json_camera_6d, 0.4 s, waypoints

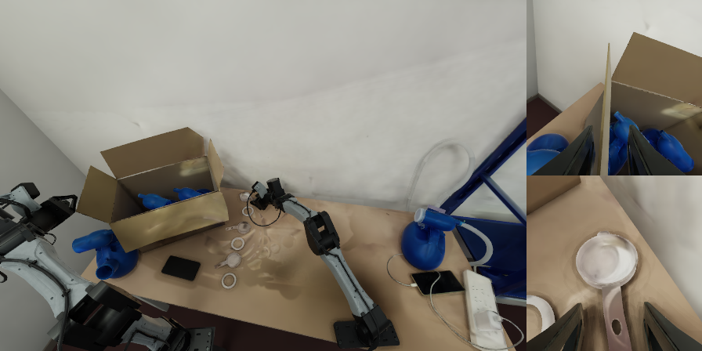R -47 130 1080, -71 10 70, 51 -61 61, 50. L -602 79 612, -19 -40 90, 84 -55 -7, 29. Camera 880, -3 -69 -72
{"right": {"position": [-0.047, 0.130, 1.080], "rotation": [-0.488, -0.785, -0.381, 0.508, -0.611, 0.607], "gripper": 0.050}, "left": {"position": [-0.602, 0.079, 0.612], "rotation": [-0.516, -0.735, -0.439, 0.835, -0.546, -0.067], "gripper": 0.029}}

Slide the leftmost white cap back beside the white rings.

{"right": {"position": [-0.072, 0.111, 1.064], "rotation": [-0.341, -0.855, -0.391, 0.727, -0.503, 0.466], "gripper": 0.078}, "left": {"position": [-0.602, 0.079, 0.612], "rotation": [-0.517, -0.735, -0.438, 0.835, -0.547, -0.068], "gripper": 0.030}}
